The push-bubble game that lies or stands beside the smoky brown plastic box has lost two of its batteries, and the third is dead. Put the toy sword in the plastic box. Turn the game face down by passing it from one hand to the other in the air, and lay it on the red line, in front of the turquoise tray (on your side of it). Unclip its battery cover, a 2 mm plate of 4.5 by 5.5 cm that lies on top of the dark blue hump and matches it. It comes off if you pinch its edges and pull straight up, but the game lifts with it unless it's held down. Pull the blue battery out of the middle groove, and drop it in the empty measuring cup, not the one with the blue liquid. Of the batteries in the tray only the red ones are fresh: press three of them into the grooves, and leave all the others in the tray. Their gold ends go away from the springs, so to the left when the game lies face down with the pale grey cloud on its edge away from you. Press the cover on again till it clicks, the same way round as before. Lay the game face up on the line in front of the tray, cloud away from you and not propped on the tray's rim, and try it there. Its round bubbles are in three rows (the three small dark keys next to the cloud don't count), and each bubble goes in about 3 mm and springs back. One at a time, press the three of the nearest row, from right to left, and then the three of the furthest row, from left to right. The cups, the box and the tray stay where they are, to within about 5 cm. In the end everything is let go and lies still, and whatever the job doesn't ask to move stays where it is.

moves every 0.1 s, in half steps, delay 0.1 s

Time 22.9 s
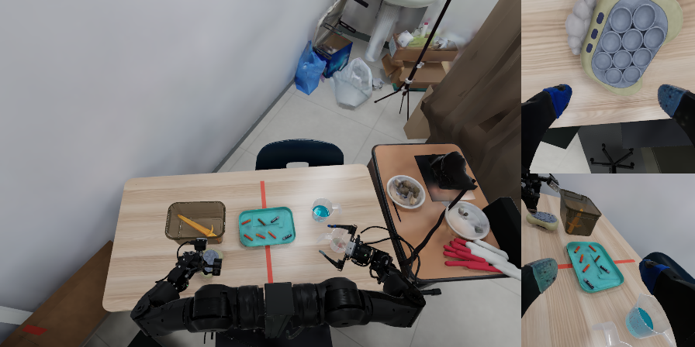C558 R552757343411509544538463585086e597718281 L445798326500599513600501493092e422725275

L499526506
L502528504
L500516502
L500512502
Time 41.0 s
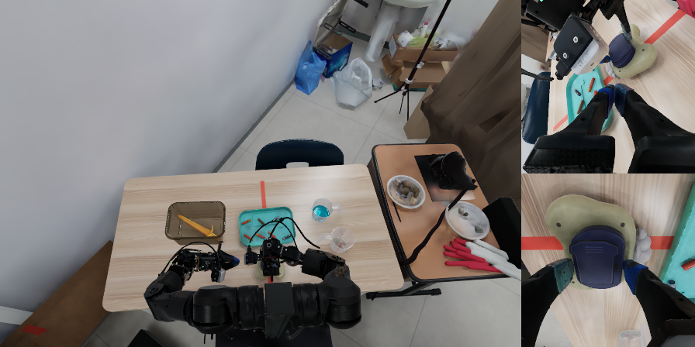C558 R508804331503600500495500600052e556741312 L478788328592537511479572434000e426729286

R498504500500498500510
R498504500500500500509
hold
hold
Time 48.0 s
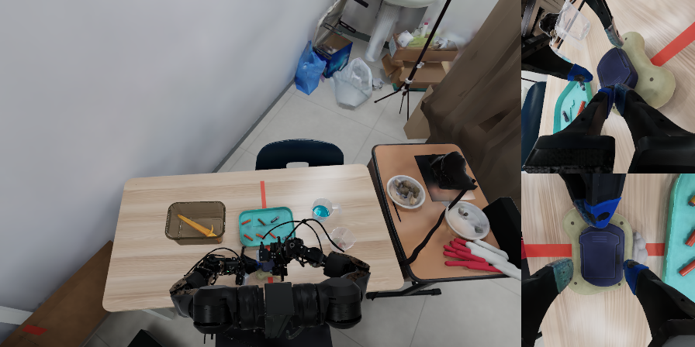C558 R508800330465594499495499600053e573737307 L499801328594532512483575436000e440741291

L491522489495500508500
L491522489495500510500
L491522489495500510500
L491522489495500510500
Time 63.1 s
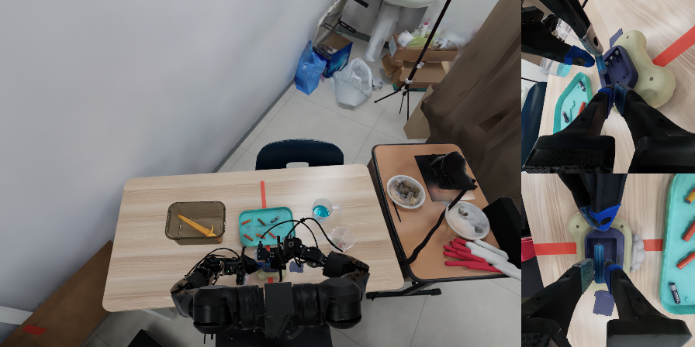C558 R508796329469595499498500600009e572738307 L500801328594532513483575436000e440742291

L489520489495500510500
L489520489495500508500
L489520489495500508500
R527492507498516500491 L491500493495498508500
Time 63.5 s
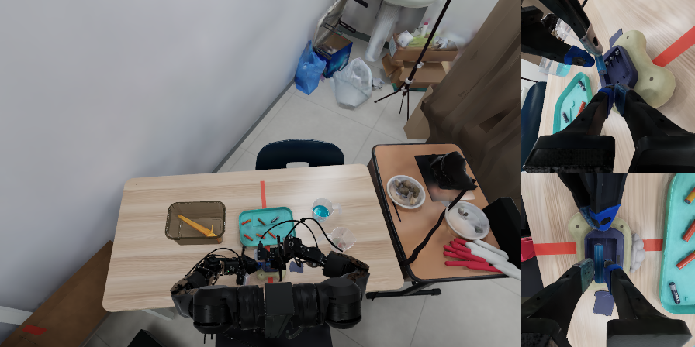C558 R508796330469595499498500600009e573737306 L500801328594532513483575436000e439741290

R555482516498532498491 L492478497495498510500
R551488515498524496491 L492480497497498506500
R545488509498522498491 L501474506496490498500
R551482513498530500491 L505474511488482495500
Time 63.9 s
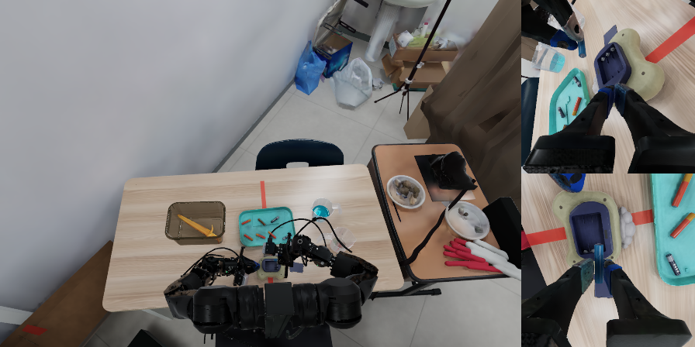C558 R516792333470595503515501599009e579734304 L498799327591539514481570432000e436739288

R549488513498524496491 L503474510493486493500
R547486513498524498491 L499480514490482495500
R551480513496530500491 L498482516485474494500
R549486515498524496491 L499484512490482495500
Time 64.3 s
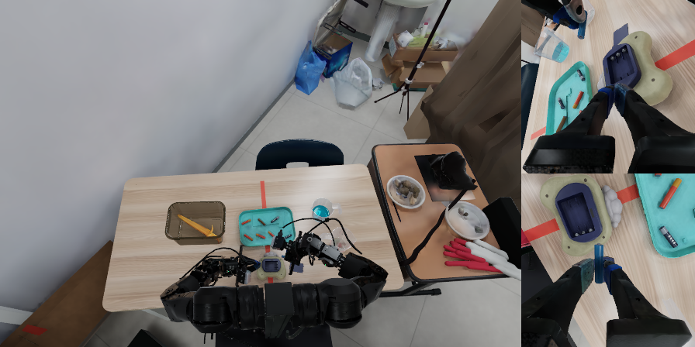C558 R526789336473596508535503593009e584731301 L498797329589538523492563423000e434738286

R547486515498524498491 L499486514488480495500
R553484514498530500491 L496484520483472494500
R549490515500522496491 L499484512490480495500
R541492512500524500491 L499484512490480495500
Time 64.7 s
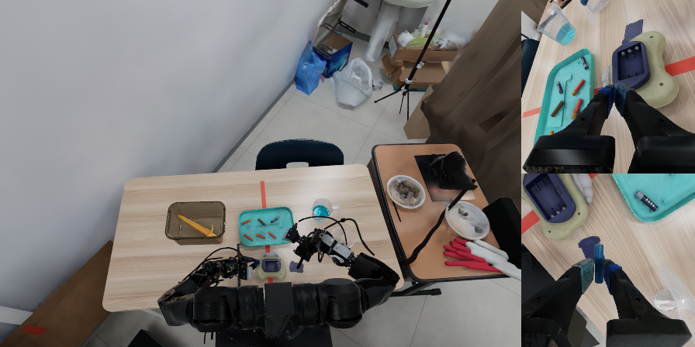C558 R537786340478597512551501586009e589727298 L498795330586540531504556417000e433738282

R547490515498532502491 L496484518485472494500
R570490521498540496491 L496482520481468494500
R568494521496540496491 L496482520481468492500
R566500519496540496491 L496482520481466492500
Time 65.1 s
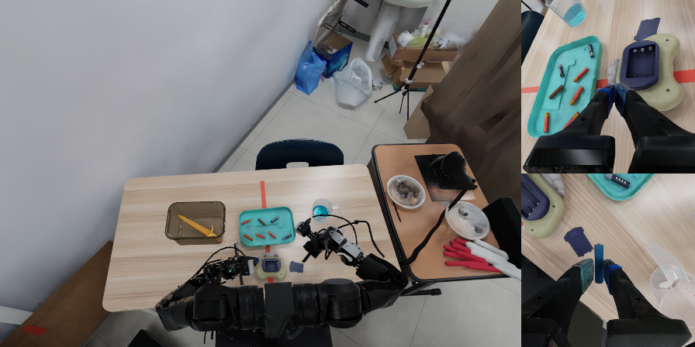C558 R546784343480597515570503571009e592723295 L497794333579543543523543413000e432737279

R564500519498540496491 L494484519481466494500
R562500519498540498491 L498482520481468494500
R564502519496540498491 L498480522483468492500
R566502519496540496491 L498480522483466492500
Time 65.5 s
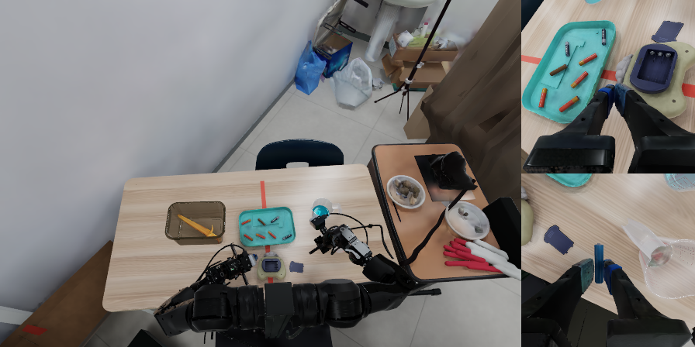C558 R557783347486597518587504549009e595720293 L496792336569549552544529415000e433738275

R567502515496540496491 L498484520481466492500
R565500517498540496491e501502490 L498482522481466492500
R564500519498540496491e499506494 L496484524481466494500e520514482
R560502518496540498491 L498484524483466494500e524516484
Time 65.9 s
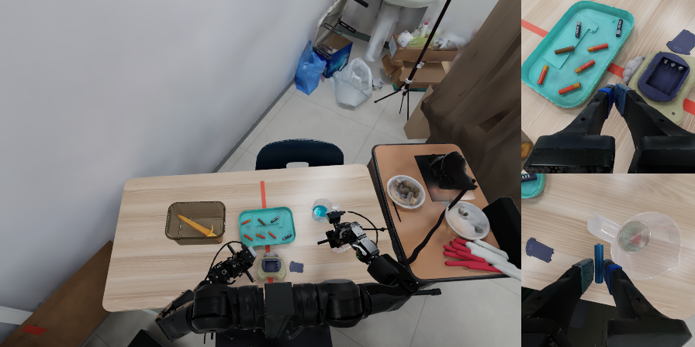C558 R570782351494598520597501524009e595719292 L495791339557558559563515424000e435739273

R555504516496540500491 L498486524483464492500
R549514515498534498491 L496488524481466492500
R544522519500528498491 L494488523481466492500
R523550508498516498491 L493486525483468494514
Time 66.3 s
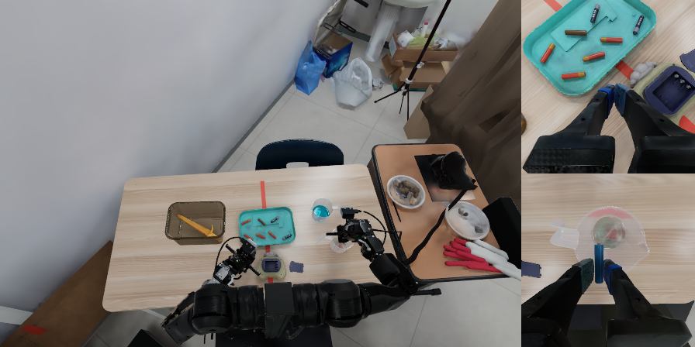C558 R579785354499598518600501500009e594721293 L494791342545566561579502439000e439742271

R512568503498506498491 L495486526485468494506
R500558496 L498486524492478495500
R501560494 L498488524491478493500
R504570498 L494494523485472494505
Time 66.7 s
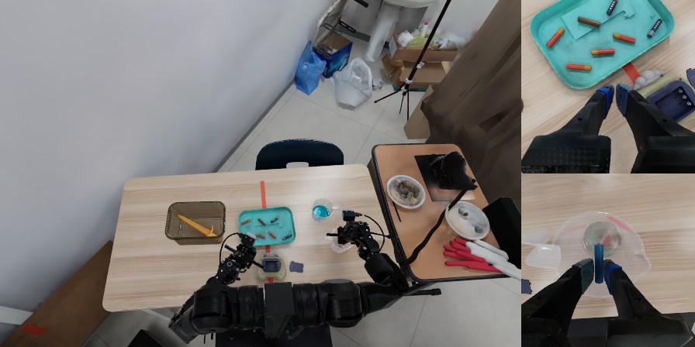C558 R581795355501598519600500497009e591726295 L493791345536572560588495454003e443745272

R498560496 L496492522490476495505
R498528496 L496494522488476495506
R502506502 L490502521482468496500
R504502500500500498514 L491498529481464494506
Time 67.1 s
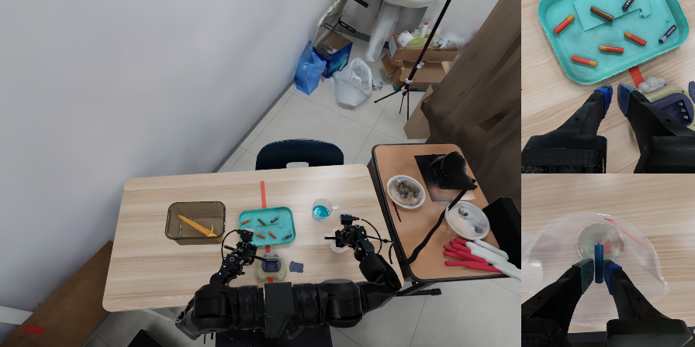C558 R580802355500598517600501496009e588729296 L492791349526578557595489472008e448747275

R504504498500500498513 L491500527481466494500
R502504498500500498511 L491500527481466494505
R502504498 L491504527481464494500
L493504527481464494506
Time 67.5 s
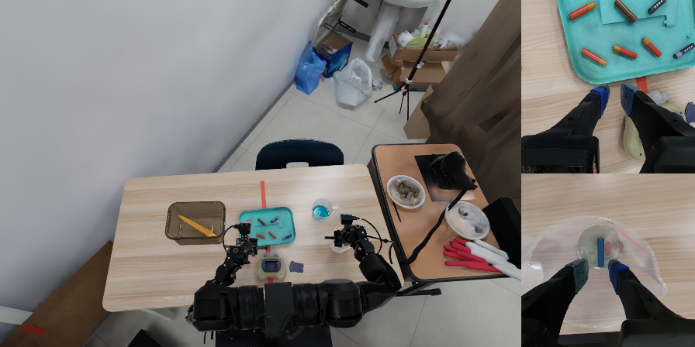C558 R580802355501598518600500497021e588729296 L491793353516586549599484496014e455750281

L491504527481464494505e549508533
L491504527480466496506e551506533
L493506525479464494500
L491506527481464494506
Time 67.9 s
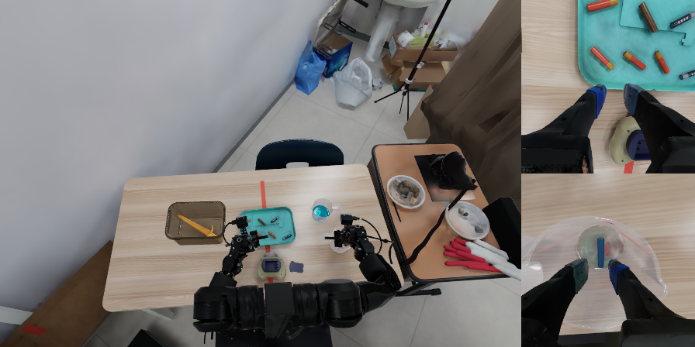C558 R580802355501598518600500497021e588729296 L489795357508593537596483522021e462751288

L489506527480464496500
L491508525478466496506
L493508525480466496500e539486546
L494504517488478497500e532492525
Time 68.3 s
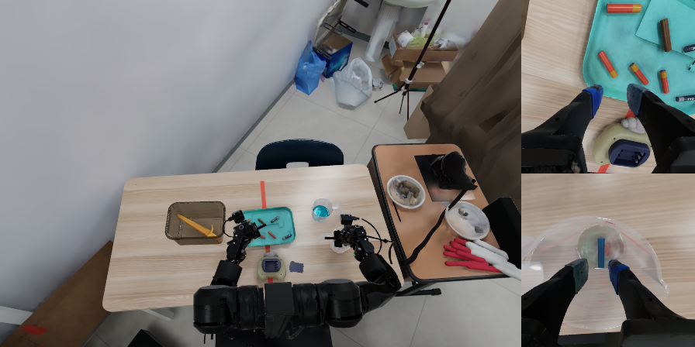C558 R580802355501598518600500497021e588729296 L487797363502597525588487545028e468749296

L503508508494488495500
L499512508498492498500
L499512510498494498500
L499510510498494496500
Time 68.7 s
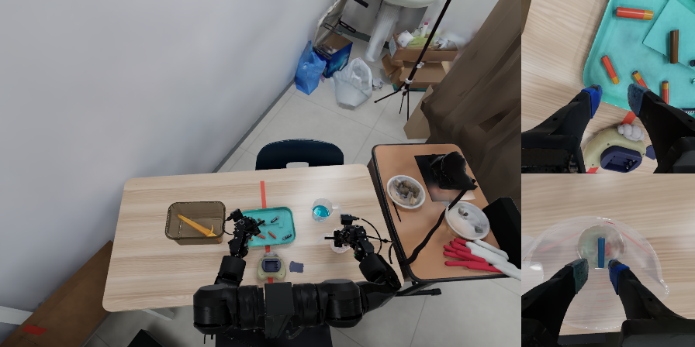C558 R580802355501598518600500497021e588729296 L487800363501598521586488550028e472748299

L499510510498492496500
L499510508498492498500
L501504508
L501498506
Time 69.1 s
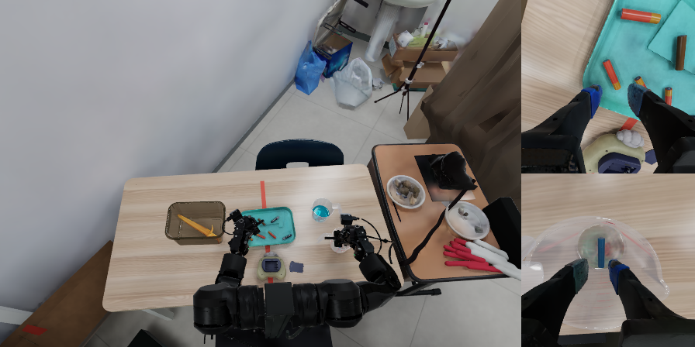C558 R580802355501598518600500497021e588729296 L487803364501598519584489553028e472747300

L501496506
L499496506
L499496506
L499496506e508500499
L499496506
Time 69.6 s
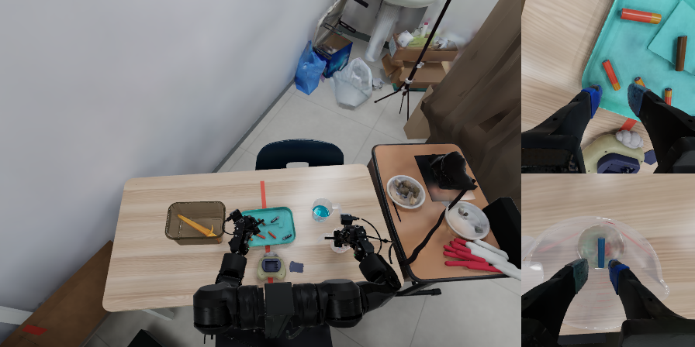C558 R580802355501598518600500497021e588729296 L486802365502598519584488554028e473747300

L502498502
hold
hold
L500522496500502500500
L501540494
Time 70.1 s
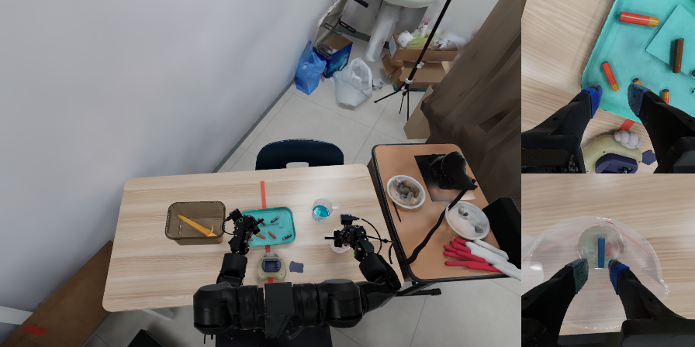C558 R580802355501598518600500497021e588729296 L486803365502598521584487553028e474747300

L503534490498502498500
L502524496
L500520502
L500518498
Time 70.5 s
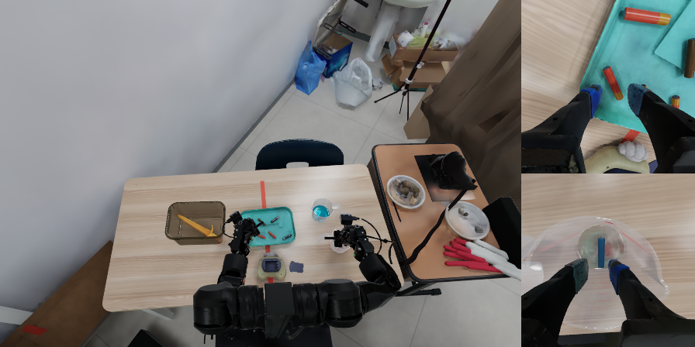C558 R580802355501598518600500497021e588729296 L486809364503598520584487552028e475747301

L502510502
L502508496
L502506496
L503506494498500500471
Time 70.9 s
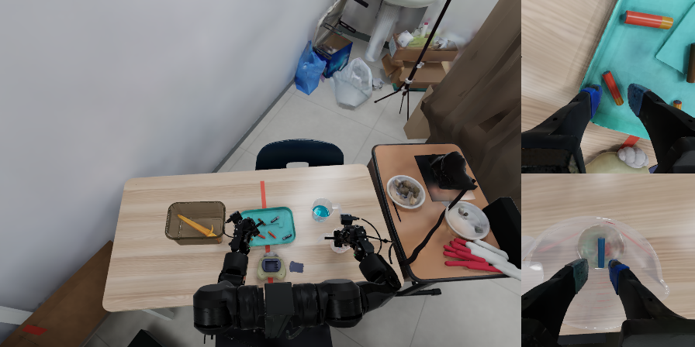C558 R580802355501598518600500497021e588729296 L486809366502598521584487552028e475746302

L503506494498500500471
L502504496498500500485
L501504494498500500491
L501504494498500500491
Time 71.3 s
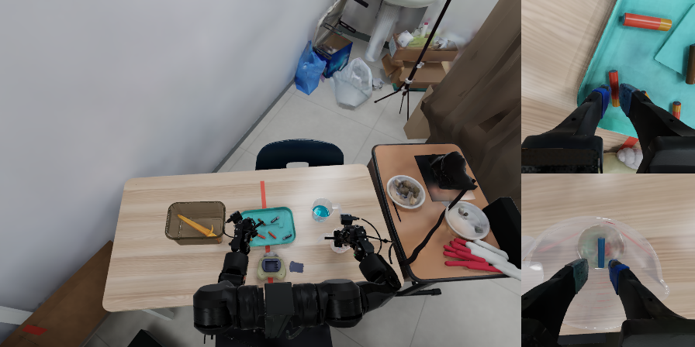C558 R580802355501598518600500497021e588729296 L487809366502598521584487553009e475746302

L501504494498500500491
L499480492
L497456492
L493460505
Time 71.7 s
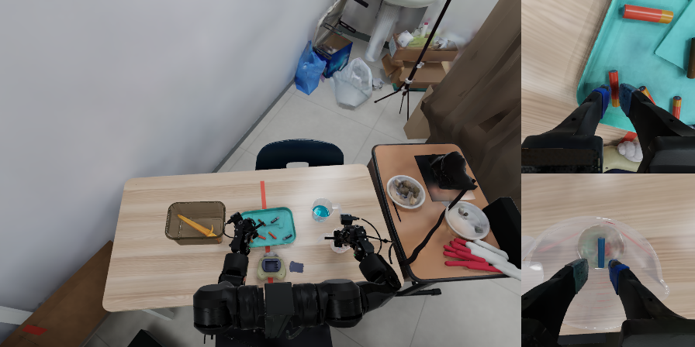C558 R580802355501598518600500497021e588729296 L488807362505599516584487553009e475747301

L492476517508500505491
L495490512
L497492508
L497492508
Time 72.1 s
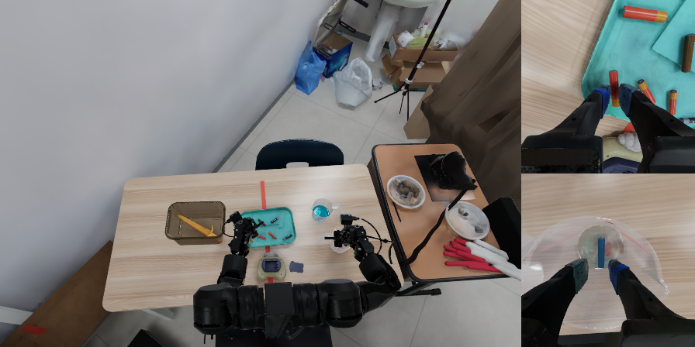C558 R580802355501598518600500497021e588729296 L487805363503598518584487553009e474748300

L497492510
L497494508
L498496504
L498496504
hold
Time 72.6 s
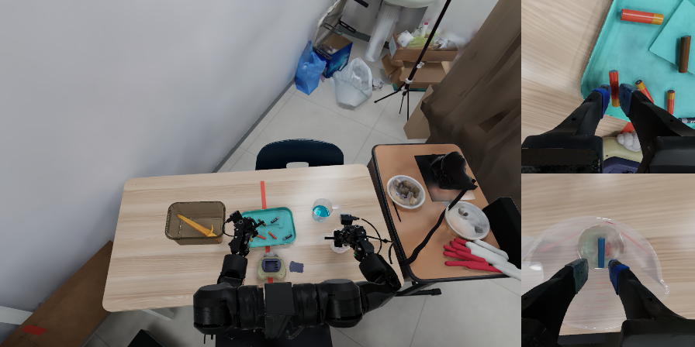C558 R580802355501598518600500497021e589728295 L487804364503598519584487553009e474748300

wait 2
R502452500 L502476498500504500491
R502406498 L504450496500508500491
R498394500506494501500 L509456495502520500491
R486410497508490503500 L511474489504530502491
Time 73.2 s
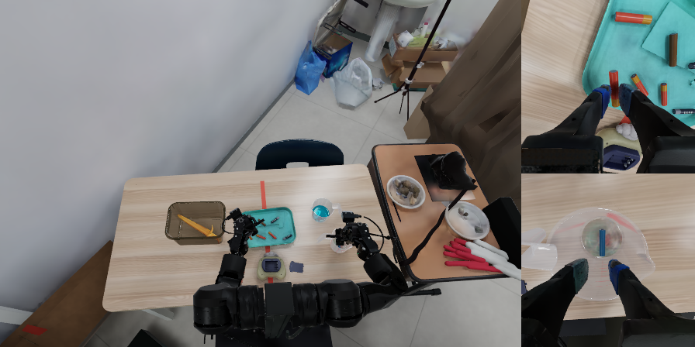C558 R581789355501598519600500498021e592724294 L487797364504598520587487547009e472748299

R485454492502492502500 L507492489500522502491
R475482489506482503500 L510498485500522500491
R457494483510470505500 L514498481500530500491
R446496478512462505500 L517498476500538502491
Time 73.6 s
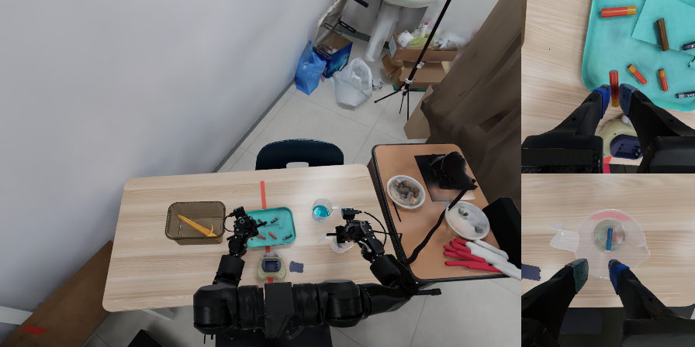C558 R575784352496597523599502510021e595719291 L489795361505598520595488530009e469748298

R448498476512462505500 L517500476500540502491
R448498476512462505500 L517500476500540502491
R448500474512464505500e504498482 L515502475500540502491
R446500474512464505500e502500484 L517502476500540502491e466496500
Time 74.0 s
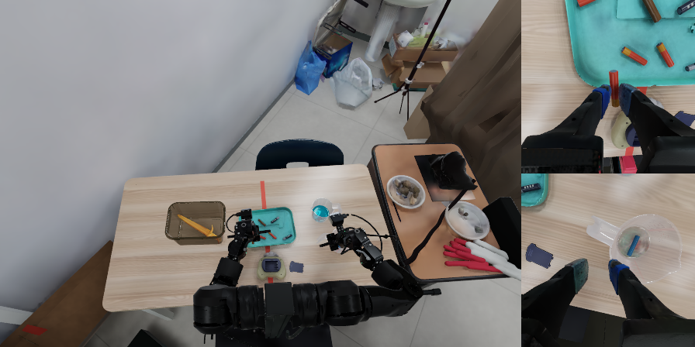C558 R565784348485595529593504536021e597717287 L492795357509598519600490502009e466749297

R444498476512464505500 L515502473500538502491e461494504
R440496480513462507500 L510500477500540504491
R440500476511462507500 L514496483502540502491
R443502472509462507500 L516498482502540502491
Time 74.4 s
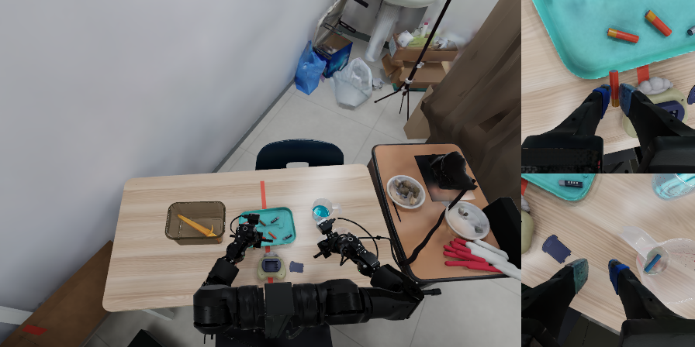C558 R554783344473591532581503559021e597718285 L495795351512598516597492475009e460748297

R442500474511462507500 L516498478500540502491
R442500476511464507500 L516498478500540502491e475490509
R442500476511464507500 L514498479500540502491e472488513
R463500484506478505500 L510498483504540504491
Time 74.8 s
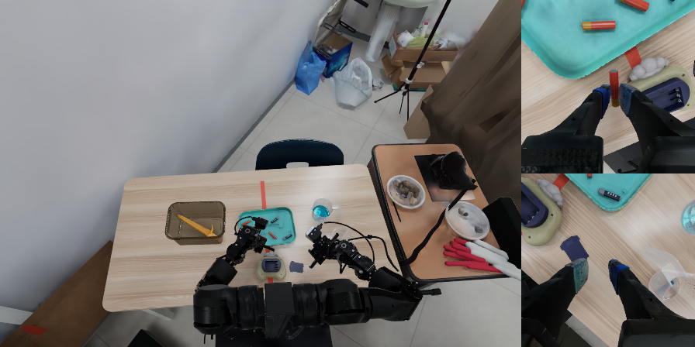C558 R543784340461587532563500578021e597719285 L498795347514598513586494449009e457747297

R485500492502492502500 L514496483504540502491
L516496482502540502491
L516496482500538502491
L516498480500538502491e482486518
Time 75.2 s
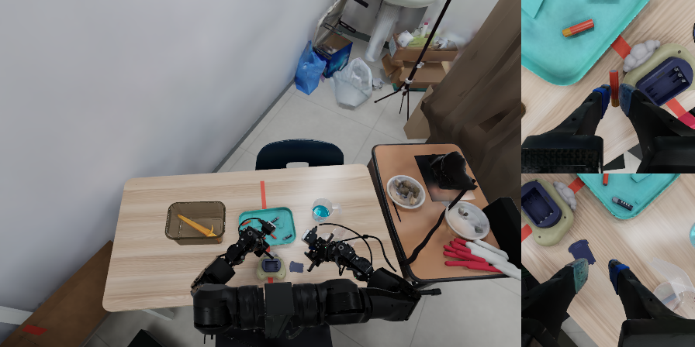C558 R542784339460586531560500580021e596719285 L500794343515598511569497428009e454745299

L514498477500540502491e480484520
L510498481502542504491
L514498479502540502492
L516498480500540502491
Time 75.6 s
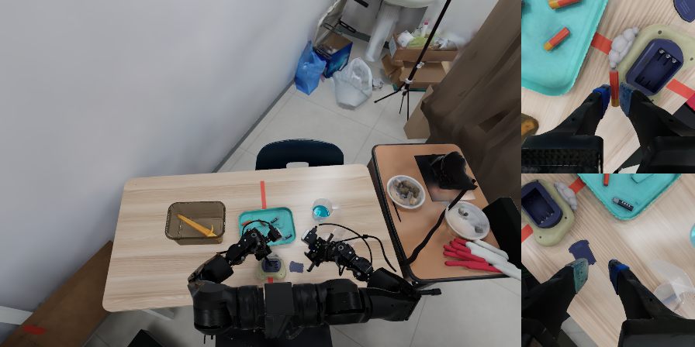C558 R541784339460586531560500580021e596719285 L503794338515599508546500411009e452743302

L516498478500540502491
L516498480500538502492e492482523
L516498478500540502492e491480525
L510498481502540504492
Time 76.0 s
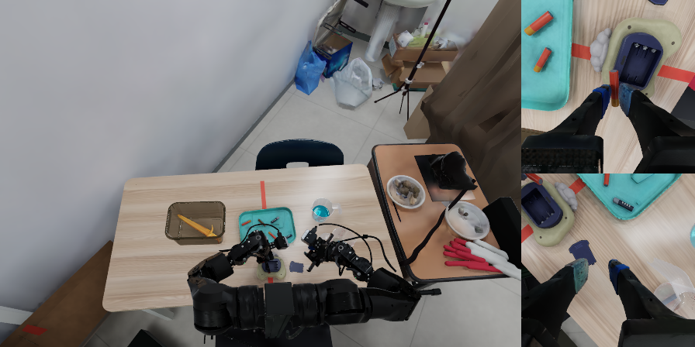C558 R541784339459586531560500580021e596719285 L505794334515599504520501402009e452742305

L512500477502540502492
L518502480500536500492
L520504484500530500492
L515504492502518500492
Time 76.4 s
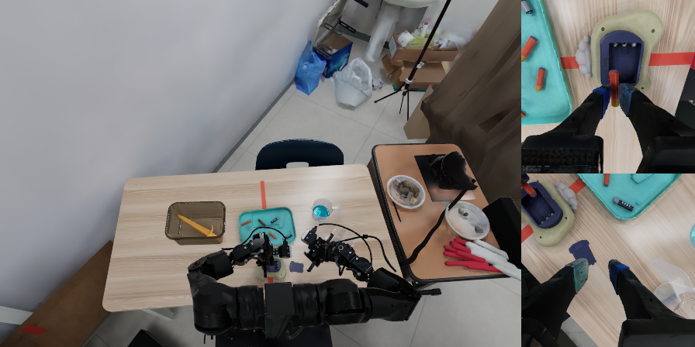C558 R541784339459586531560500580021e596719285 L507794330514599501496502400009e452740307

L509508493500508500492
L507512495e503496506
L509514493e506498505
L507514493
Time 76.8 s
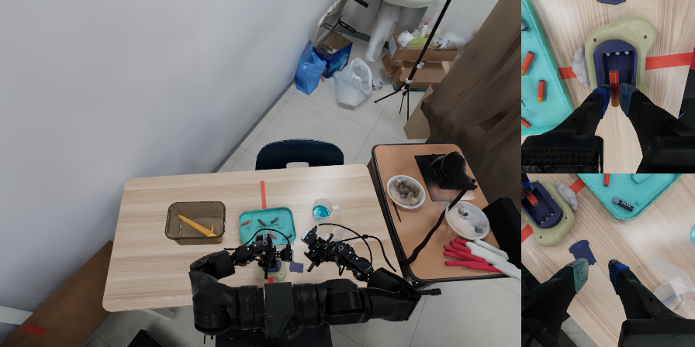C558 R541784339459586531560500580021e596719285 L508796329514599501492502400009e453740308

L509514493
L505510492
L503506494
L502504496
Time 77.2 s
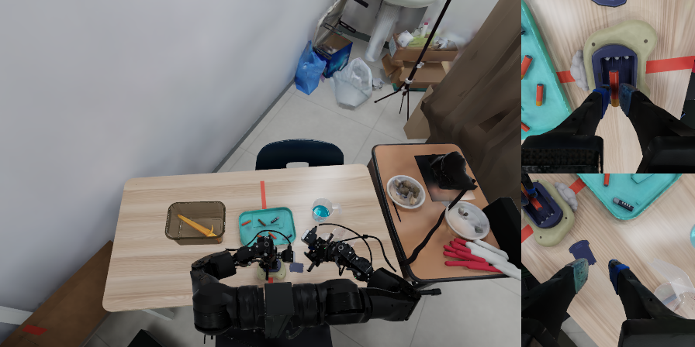C558 R541784339459586531560500580021e596719285 L509797329514599501492503400009e453740308

L502504496
L502502496
L502502496
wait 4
L504506496
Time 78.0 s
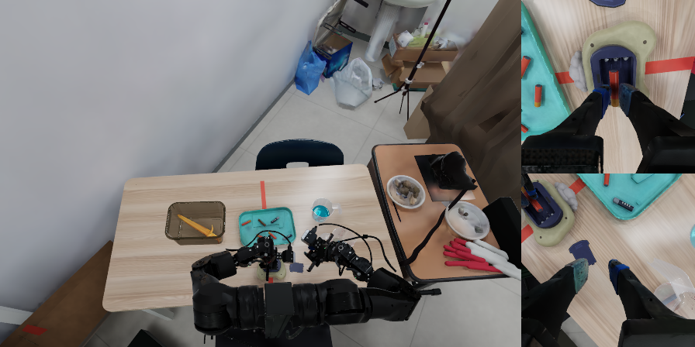C558 R541784339459586531560500580021e596719285 L509797329514599501492502400009e454740308

L507510495498498500492
L507512495
L504512496
L502514498
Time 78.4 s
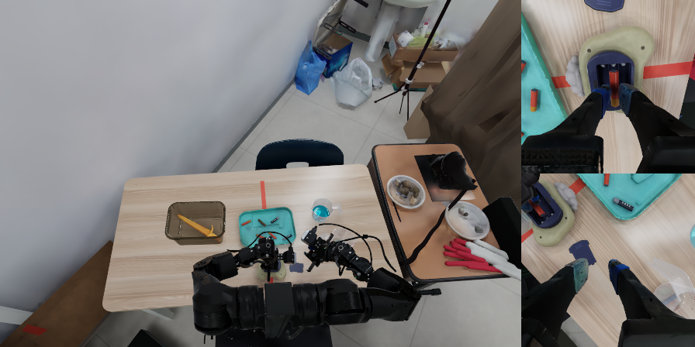C558 R541784339459586531560500580021e596719285 L511799328515599500493501400009e455741307

L500514498
L494514499e501510486
L490514497e500510484
L489514493
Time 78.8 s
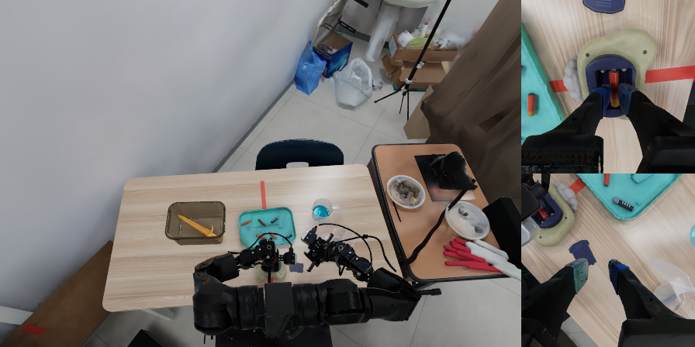C558 R541784339459586531560500580021e596719285 L511801328515599501493502400009e456742306

L488512495
L491510493
L489510493
L489510493
